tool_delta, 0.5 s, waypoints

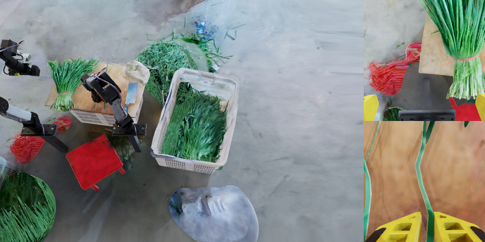R -509 1302 815, -1 99 12, 98 -2 19, 11. L -884 1081 857, 0 97 24, 100 0 -1, 94. Camera 1333, 0 89 46, 100 0 0

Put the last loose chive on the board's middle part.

R506497506499503501497 L500500500500500500501
